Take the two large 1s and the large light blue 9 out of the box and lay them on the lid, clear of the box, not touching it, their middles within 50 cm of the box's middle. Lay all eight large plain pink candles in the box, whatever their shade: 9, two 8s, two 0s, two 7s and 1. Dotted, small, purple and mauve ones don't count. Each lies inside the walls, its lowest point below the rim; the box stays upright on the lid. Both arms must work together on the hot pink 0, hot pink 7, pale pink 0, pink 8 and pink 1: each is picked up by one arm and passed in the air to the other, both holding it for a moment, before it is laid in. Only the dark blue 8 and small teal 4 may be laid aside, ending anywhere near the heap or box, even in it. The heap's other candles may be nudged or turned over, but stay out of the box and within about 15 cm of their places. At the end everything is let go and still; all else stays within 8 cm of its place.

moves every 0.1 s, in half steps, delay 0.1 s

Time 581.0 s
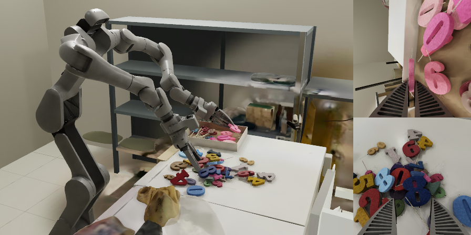C521 R525697628552585501493505400075e411588596 L575697744585550485451587509012e484606819

R504510498 L496514499
R506506497 L497510497501500501527
R504502498 L497506497501500501527
L497502500500500500517
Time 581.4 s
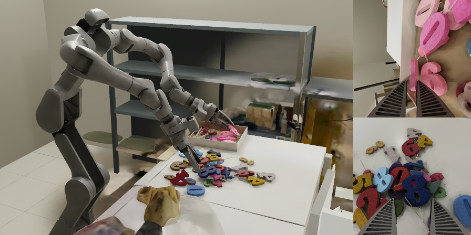C521 R525699627552585500493504400075e411589596 L575699744585550484451587509021e484607818

hold
hold
hold
hold
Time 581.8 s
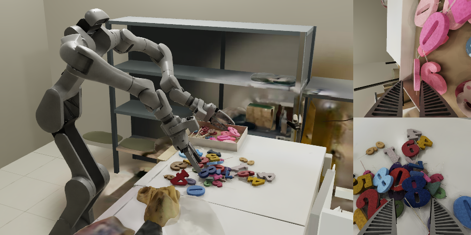C521 R526699627553585500493504400075e411589596 L575699744585550485451587510037e484607818

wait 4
R500504497499496501500 L497498500
R503506494497492503500 L494498500
R500510492497490503500 L490498502
R497508492497492503500 L493500505
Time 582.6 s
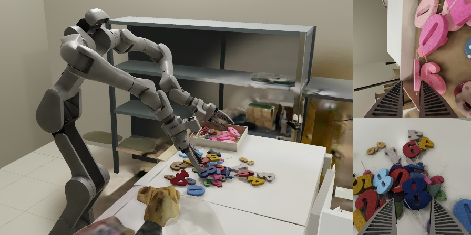C521 R527699627553585501497504400075e412589596 L574699743585550484451587509037e484607818

R494510492497494503500 L492500506
R497510492497494503500 L489500506
R498510493497494503500 L489500506
R497512494 L489500506
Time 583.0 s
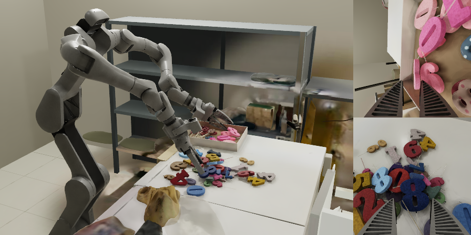C521 R528700626553585503501502400075e413589597 L572698744585550484451587509037e483607819

R497514497 L489498506
R496516499 L489500506
R497516500 L489500506
R500516500 L489500506
